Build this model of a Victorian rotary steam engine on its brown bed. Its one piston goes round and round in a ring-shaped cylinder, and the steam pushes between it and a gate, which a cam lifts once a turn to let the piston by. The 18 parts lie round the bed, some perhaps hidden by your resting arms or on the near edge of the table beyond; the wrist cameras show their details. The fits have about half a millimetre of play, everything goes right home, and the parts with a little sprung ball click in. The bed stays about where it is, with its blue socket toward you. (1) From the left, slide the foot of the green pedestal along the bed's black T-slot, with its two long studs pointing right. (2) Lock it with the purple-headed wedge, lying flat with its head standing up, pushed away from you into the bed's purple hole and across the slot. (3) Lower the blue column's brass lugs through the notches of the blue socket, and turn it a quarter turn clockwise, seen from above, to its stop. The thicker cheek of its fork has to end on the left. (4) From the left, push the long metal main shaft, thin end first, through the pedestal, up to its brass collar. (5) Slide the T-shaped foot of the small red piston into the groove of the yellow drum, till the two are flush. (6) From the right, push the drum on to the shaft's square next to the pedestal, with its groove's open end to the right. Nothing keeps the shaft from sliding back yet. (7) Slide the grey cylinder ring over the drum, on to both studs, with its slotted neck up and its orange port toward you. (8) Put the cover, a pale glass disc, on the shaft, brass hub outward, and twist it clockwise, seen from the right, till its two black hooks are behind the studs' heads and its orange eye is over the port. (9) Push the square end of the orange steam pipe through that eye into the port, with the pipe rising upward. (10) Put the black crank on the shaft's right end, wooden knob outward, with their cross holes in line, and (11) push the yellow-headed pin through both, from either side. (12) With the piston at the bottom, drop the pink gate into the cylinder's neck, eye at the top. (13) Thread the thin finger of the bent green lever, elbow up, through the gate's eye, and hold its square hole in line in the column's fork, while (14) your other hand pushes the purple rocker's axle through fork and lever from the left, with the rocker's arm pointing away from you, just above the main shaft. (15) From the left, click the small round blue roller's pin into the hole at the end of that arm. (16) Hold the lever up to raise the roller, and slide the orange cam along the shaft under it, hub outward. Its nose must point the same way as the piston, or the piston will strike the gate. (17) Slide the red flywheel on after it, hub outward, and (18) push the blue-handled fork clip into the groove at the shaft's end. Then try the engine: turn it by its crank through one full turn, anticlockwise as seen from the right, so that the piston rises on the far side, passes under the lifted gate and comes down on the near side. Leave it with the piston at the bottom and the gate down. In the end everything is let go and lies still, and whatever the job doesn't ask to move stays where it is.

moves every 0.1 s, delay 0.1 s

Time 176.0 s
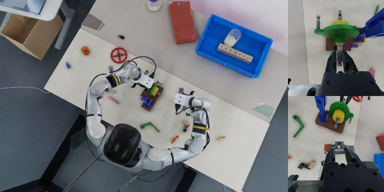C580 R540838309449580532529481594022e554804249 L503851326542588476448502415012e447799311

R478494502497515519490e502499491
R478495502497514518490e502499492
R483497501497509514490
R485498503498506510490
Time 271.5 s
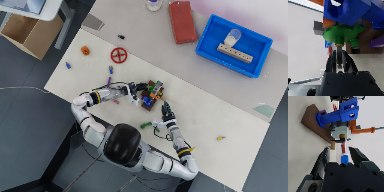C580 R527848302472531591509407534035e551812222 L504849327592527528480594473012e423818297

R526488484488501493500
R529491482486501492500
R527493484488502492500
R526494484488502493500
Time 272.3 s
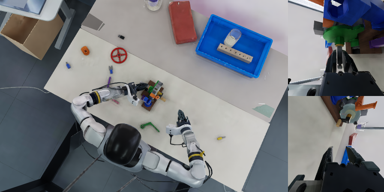C580 R544843290482560578491420560034e552786220 L504849327592527528480594473012e423818297

R532500483488502491500
R532501482488502491500
R536502480486503490500
R534502482488503490500
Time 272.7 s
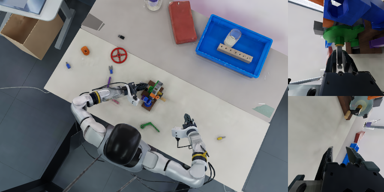C580 R554843284490574567483432572034e551780221 L504849327592527528480594473012e423818297

R534503482487503490500
R538505479486503488500
R536504481487502489500
R537505480487502488500
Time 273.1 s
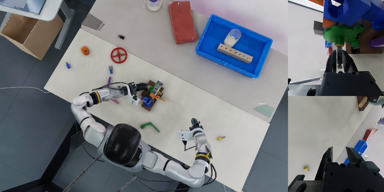C580 R564845278499583555478446581034e551779221 L504849327592527528480594473012e423818297

R539506478486502487500
R535505481487502488500
R537507480487502488500
R540508478486502488500
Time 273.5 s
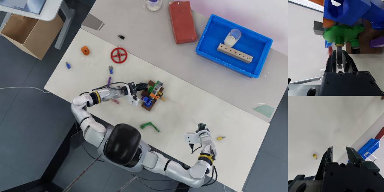C580 R572848272507590543473461588034e552782221 L504849327592527528480594473012e423818297

R537506480487502488500
R538507478486502487500
R537509478486502487500
R537510477487503488500
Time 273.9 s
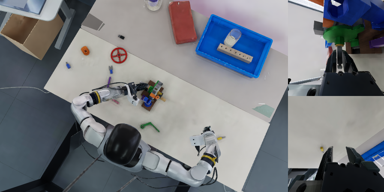C580 R582852267518594530468477592034e553789221 L504849327592527528480594473012e423818297

R533509478488503490500
R527509479489503492500
R522508482491503493500
R519506483492503494500
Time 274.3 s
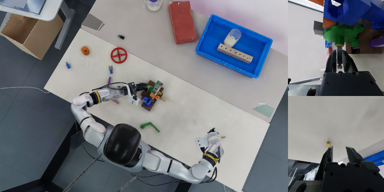C580 R590855263526594521467488594034e554794223 L504849327592527528480594473012e423818297

R517504486494503494500
R515503488495502495500
R514502488495502496500
R514502490496502496500
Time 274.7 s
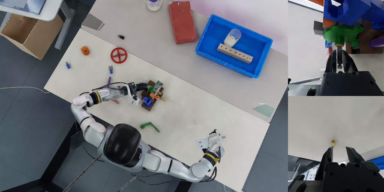C580 R593857261530594516467495594034e555796224 L504849327592527528480594473012e423818297

R513502489495503496500
R512502489496503496500
R509500491497503497500
R508499492498502498500
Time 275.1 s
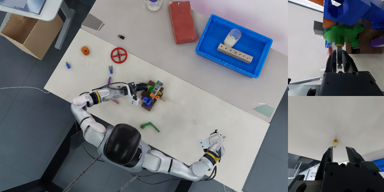C580 R595859260532594513467498594034e555797225 L504849327592527528480594473012e423818297

R507498494
R506498494
R506498494499502498500
R506498494499502498500
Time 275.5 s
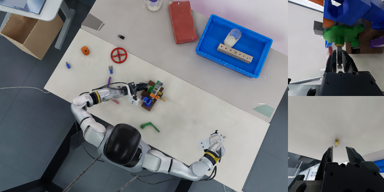C580 R595859260532594512467499595034e555798225 L504849327592527528480594473012e423818297

R505498495
R504498496
R502499497
R501499499
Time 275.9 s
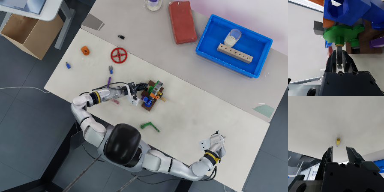C580 R596858259533594511469500595034e555797225 L504849327592527528480594473012e423818297

hold
hold
hold
R502505503500501504500
R505510504499502507500
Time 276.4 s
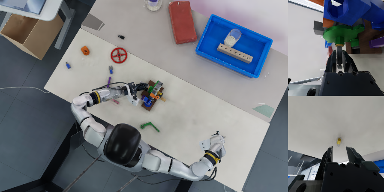C580 R597858259533594512469499595034e555798226 L504849327592527528480594473012e423818297

R505511499498502506500
R503514490496502504500
R502513492496501503500
R501513499498501503500
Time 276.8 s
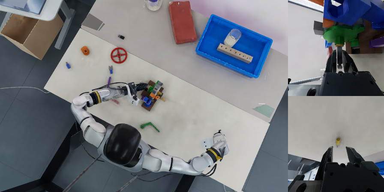C580 R598861260529595511471498596034e556801231 L504849327592527528480594473012e423818297

R501509497497501502500
R501509494497500501500
R500509497
R500510499
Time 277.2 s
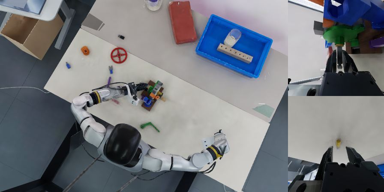C580 R599863260527596509472498596034e556803235 L504849327592527528480594473012e423818297

R500510499
R500507499
R500505498
R499503500
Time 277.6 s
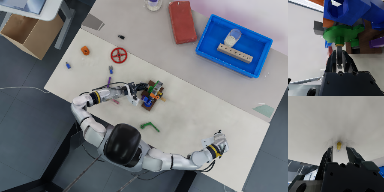C580 R600866260527596509472499596034e556804236 L504849327592527528480594473012e423818297

R499502500499500501467
R499502500499500501467
R498502500499499501480
R498502499499499500491
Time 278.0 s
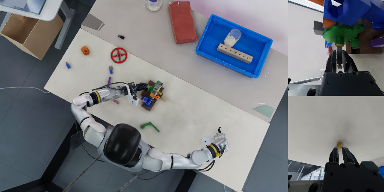C580 R600866260527596509473498596010e556804237 L504849327592527528480594473012e423818297

R498502499499499500491
R498502500500500501491
R498502500
R498502500
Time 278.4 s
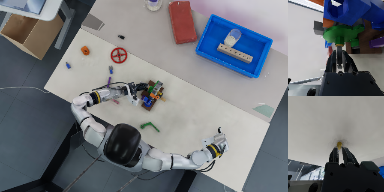C580 R600866260527596509472499596010e556804237 L504849327592527528480594473012e423818297

R499502499
R499502500
R499502500
R499502499
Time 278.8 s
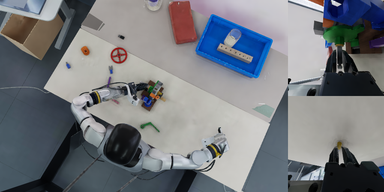C580 R600866260527596509472498596010e556803236 L504849327592527528480594473012e423818297

R499502499
R499502499
R493488500499500502491 L500501500504500497490
R488474500500501504491 L500501500508501495490
R484462505502502506491 L500501500510501493490
R479460512505503508491 L499502499511501493490
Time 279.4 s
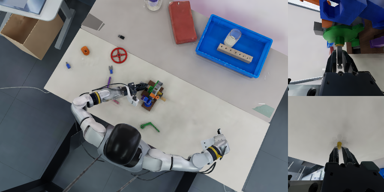C580 R597860258524597506474500597010e556801233 L504849327594521529485597480012e423819296

R471465512505504512491 L499502499510500493490
R466467511506505514491 L499503499511500494490
R475476512506504510491 L500503498507500496490
R475477515506505510491 L500503498508500496490
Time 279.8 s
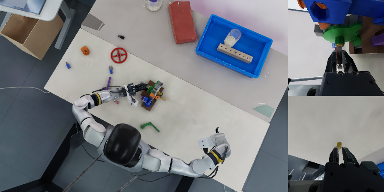C580 R588850259511599506480496598010e556796228 L504848327595509531493599492012e424821295

R471477517505506512491 L500503498509501495490
R470474516505507513491 L500502498510501494490
R467476517505507515491 L500503498506501496490
R466477518505508516491 L500503498503500499490
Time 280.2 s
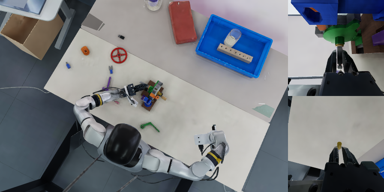C580 R578844263498600509488491599010e555792225 L504848327595500530499600502012e425823295

R469479517505507515491 L500503498
R469480518505508515491 L500503498
R467479520504508516491 L500503498
R471481518504507514491 L500503498
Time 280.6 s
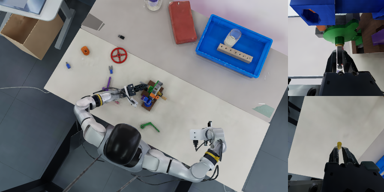C580 R567838268481597513499487599010e554789224 L504848327595500531499600504012e426823295

R471481521504507515491 L500503498
R470481523505508516491 L500502498
R473482522505507514491 L500502498
R472484523505507514491 L500502498
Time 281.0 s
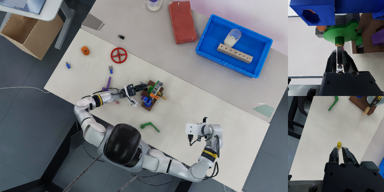C580 R557834273465592516510486599010e555789225 L504848327595499531499600504012e426823295

R470484527505508516491 L500502498
R474486524505507514491 L500502499
R475486525505508514491e502499508 L500502499
R473486528505508515491e502500510 L500502499
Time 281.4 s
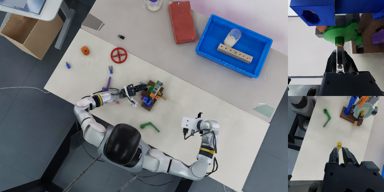C580 R548831280453585522520486597010e555791227 L504848326595499531500600504012e426823295

R475490524503507514491
R475495523502507516491
R474493528503508516491
R477491527504507514491
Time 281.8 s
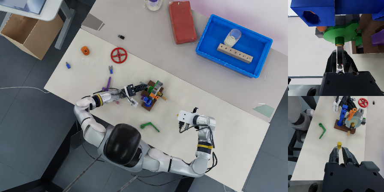C580 R539830289440575528530488595010e556793230 L504848326595499531500600504012e426823295

R479492528504507514491
R478493531505508515491
R480493529505507514491
R483495531504508513491
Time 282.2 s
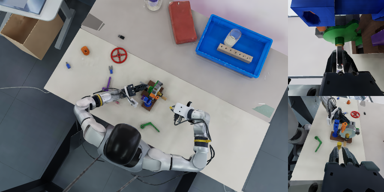C580 R531830297431563534539493592010e556798236 L504848326595499531500600504012e426823295

R484497534504508513491
R484498534504508513491
R493496523503506508491
R495498519504504506491
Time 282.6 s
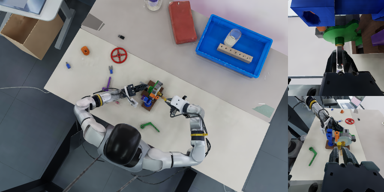C580 R525832305426554540546497589010e555804241 L504848326595499531500600504012e426823295

R495499518504503506491
R494500518504503506491
R498500516504504504491
R498498514504503503491
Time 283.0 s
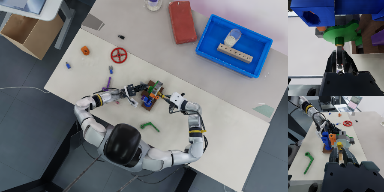C580 R523835311424548544550500587010e554807245 L504848326595499531500600504012e426823295

R498498512504502502491
R498497511503502502491
R498497510503502502491
R498497511503502503491
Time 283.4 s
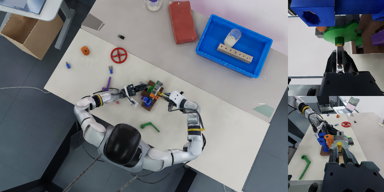C580 R522836313423545545551501586010e553809247 L504848326595499531500600504012e426823295

R499496510504501502491
R500494507503501501491
R501493505503501500491
R501492504
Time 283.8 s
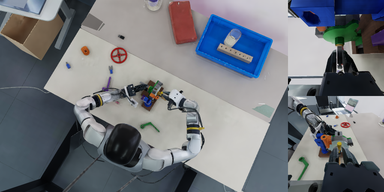C580 R521838315423544546552502585010e552811248 L504848326595499531500600504012e426823295

R500492504503500500491
R500492504503500500491
R500492504
R500494503
R499496502
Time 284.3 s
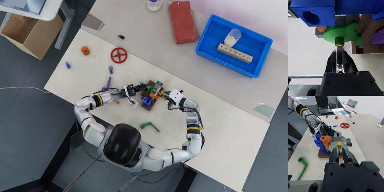C580 R522836315423543547553500585010e552811248 L504848326595499531500600504012e426823295

R499498501
hold
hold
hold
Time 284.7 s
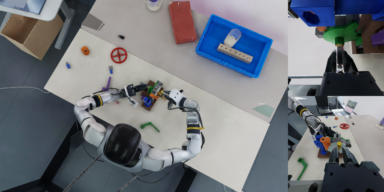C580 R521836316423543548552499585010e552811248 L504848326595499531500600504012e426823295

hold
R499502499
R498505499
R498505499
R498508498501500500491
R498510497
R498509497
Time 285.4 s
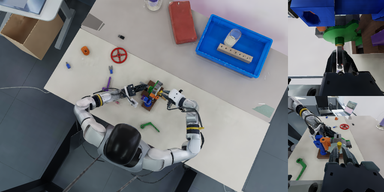C580 R521837316423542548552498585010e552811248 L504848326595499531500600504012e426823295

R499505498
R499504498
R499504498
R500504498
R500504498
R500503499
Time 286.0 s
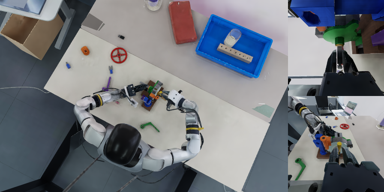C580 R520838315423542549552498585010e552812248 L504848326595499531500600504012e426823295

R500502499
hold
hold
hold
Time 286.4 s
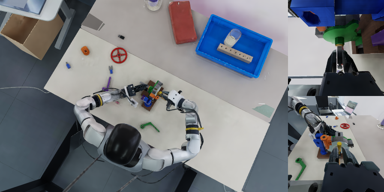C580 R520838315423542548552498585010e552812248 L504848326595499531500600504012e426823295

hold
R502501499
R503502498
R502502499
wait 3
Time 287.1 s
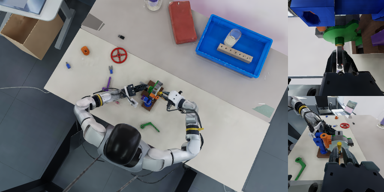C580 R521839315423542549553498585010e552812247 L504848326595499531500600504012e426823295

R501502500499500501491
R500503500
R499504500
R499505500
R499504500
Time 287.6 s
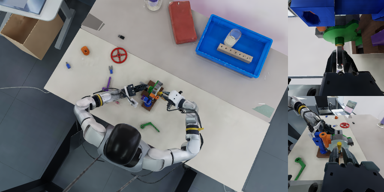C580 R521840315423541548553499585010e551813248 L504848326595499531500600504012e426823295

R500502500
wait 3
R499501501
R498501501
R498501501
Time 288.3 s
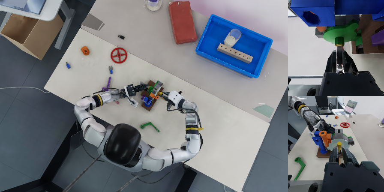C580 R520841315423542548553499585010e551813248 L504848326595499531500600504012e426823295

hold
R498502500
R498503500
R499505500
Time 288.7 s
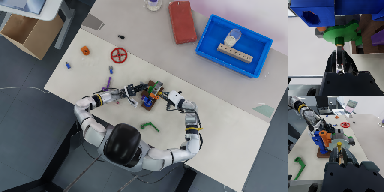C580 R520841315423542548552499585010e551814248 L504848326595499531500600504012e426823295

R499507500
R499505500
R499502500
hold
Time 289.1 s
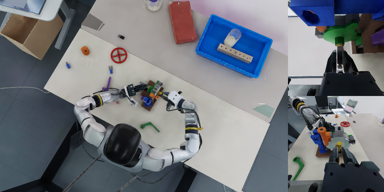C580 R520843315423542548553499585010e551814248 L504848326595499531499600504012e426823295

hold
R499503500
R499506500
R499507500
R499507500
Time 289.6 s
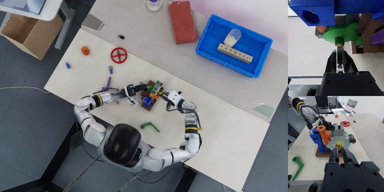C580 R520844315423542548553499585010e550815248 L504848326595499531499600504012e426823295

R499507500
R499508499499500500491
R500508498498500499491
R500508498497500499491
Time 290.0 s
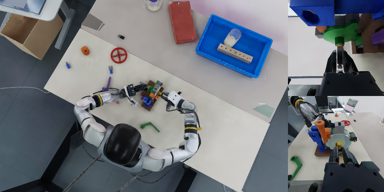C580 R520846315423542548553499585010e550816249 L504848326595499531499600504012e426823295

R500510497496500499491
R500510497496500499491
R500509497496501499491
R500509497496501499491
